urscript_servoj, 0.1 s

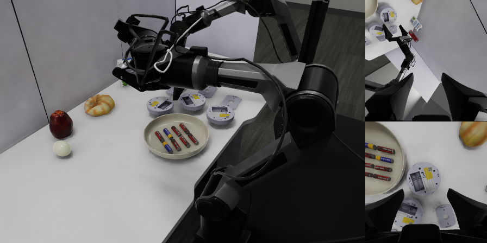R joints 23 122 -90 16 52 -57, 400 -72 79, 10 30 -95, 96 -29 0, 99. L joints 8 56 -46 -85 55 -50, 278 163 386, 66 -74 -14, 65 47 60, 63. Camera -159 683 651, 43 -67 -60, -84 -54 -1
servoj([0.4086, 2.1340, -1.5687, 0.2745, 0.9070, -1.0030]) # right
rq_move(2) # right
servoj([0.1424, 0.9725, -0.8104, -1.4808, 0.9604, -0.8741]) # left
rq_move(94) # left

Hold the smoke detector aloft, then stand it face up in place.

servoj([0.4140, 2.1492, -1.5674, 0.2640, 0.9051, -1.0080]) # right
rq_move(0) # right
servoj([0.1453, 0.9666, -0.8170, -1.4733, 0.9641, -0.8895]) # left
rq_move(96) # left
